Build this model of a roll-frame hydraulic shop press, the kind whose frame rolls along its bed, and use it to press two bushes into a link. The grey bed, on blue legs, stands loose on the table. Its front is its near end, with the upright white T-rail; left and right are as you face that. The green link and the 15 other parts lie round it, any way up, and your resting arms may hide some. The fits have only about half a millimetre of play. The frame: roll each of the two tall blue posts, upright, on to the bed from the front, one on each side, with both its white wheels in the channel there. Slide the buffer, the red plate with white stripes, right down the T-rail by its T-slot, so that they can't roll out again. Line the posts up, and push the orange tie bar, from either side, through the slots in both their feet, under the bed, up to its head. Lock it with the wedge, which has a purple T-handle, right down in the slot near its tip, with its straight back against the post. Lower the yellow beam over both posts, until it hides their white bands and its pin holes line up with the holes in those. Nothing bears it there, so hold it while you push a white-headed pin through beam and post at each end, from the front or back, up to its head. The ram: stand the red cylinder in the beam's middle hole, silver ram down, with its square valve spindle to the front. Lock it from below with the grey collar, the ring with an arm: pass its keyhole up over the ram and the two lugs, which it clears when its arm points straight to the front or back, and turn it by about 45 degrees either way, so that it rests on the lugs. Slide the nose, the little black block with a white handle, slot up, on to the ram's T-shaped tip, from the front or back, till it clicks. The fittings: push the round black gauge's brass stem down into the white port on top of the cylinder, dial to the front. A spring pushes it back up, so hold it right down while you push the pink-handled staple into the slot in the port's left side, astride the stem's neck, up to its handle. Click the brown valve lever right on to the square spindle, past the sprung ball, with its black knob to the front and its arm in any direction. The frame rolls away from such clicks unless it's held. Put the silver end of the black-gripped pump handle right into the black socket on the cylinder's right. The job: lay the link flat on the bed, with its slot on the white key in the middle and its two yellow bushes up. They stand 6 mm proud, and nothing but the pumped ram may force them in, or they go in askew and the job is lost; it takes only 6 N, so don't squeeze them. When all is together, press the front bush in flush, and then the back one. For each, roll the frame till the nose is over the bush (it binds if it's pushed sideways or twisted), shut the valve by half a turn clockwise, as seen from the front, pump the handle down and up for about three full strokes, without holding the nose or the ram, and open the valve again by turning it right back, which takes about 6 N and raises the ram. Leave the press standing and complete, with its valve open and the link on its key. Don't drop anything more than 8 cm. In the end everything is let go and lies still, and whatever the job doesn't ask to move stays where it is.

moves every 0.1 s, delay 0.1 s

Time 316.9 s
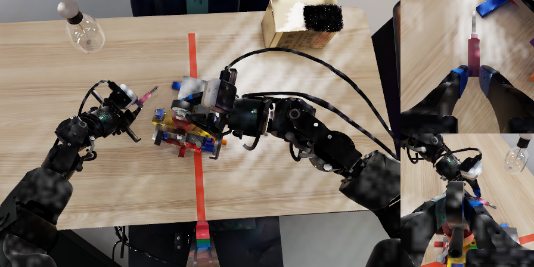C577 R491625294410536525525497597014e578600245 L464673315550563559566516426012e435610240

R500502499 L495478511519503504490
R500502499 L496477509519503504490
R500502499 L497477507518503504490
R500502499 L498477505518504504490
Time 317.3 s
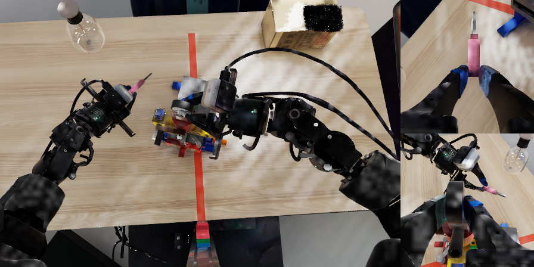C577 R491625294410536525525497597014e578600245 L461663320548548573562540432012e432609238

R500502499 L499477503518505504490
R500502499 L499477502518506505490
R500502499 L501477500518506505490
R500502499 L501477499518506505490
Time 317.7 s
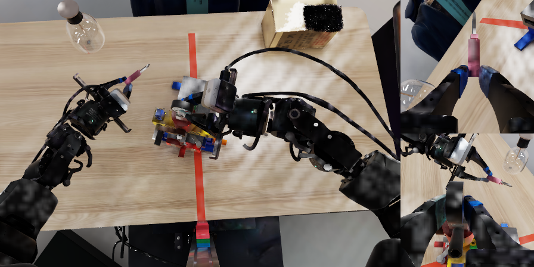C577 R491625294410536525525497597014e578600245 L461652322551530581553563443012e429608235

R500502499 L503479495517507505490
R500502499 L504480494517508506490
R500502499 L505481492516508506490
R500502499 L505481491516508506490
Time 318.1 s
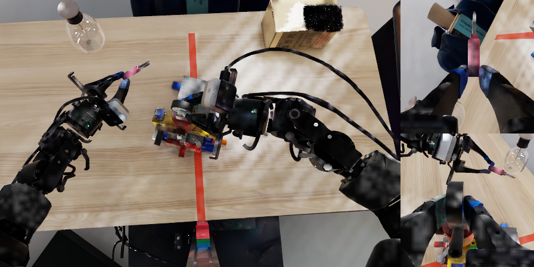C577 R491625294410536525525497597014e578600245 L462644321556516581544578454012e427607234

R500502499 L505483489516509506490
R500502499 L506485488516509506490
R500502499 L506487486516509507490
R500502499 L507488484515510507490
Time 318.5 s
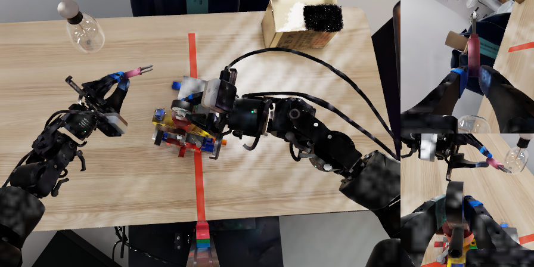C577 R491625294410536525525497597014e578600245 L465636316566502575529591472012e425605233

R500502499 L507491483514510508490
R500502499 L507492483515510508490
R500502499 L507495481514511508490
R500502499 L506497480513511509490
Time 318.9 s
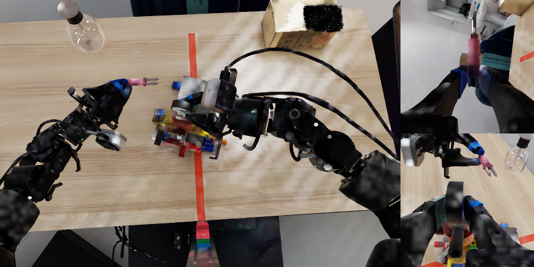C577 R491625294410536525525497597014e578600245 L467633310575496567517598487012e424604232

R500502499 L505500481512510509490
R500502499 L504501483511509508490
R500502499 L503502486508507506490e501505494
R500502499 L504501490505505504490e502506493
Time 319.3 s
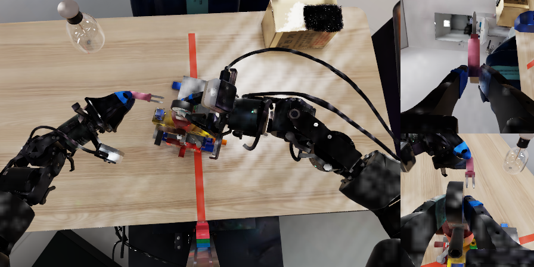C577 R491625294410536525525497597014e578600245 L470633303583496555503600501012e423604231

R500502499 L506500494
R500502499 L510502493501502500490
R500502499 L510502495
R500502499 L510501496
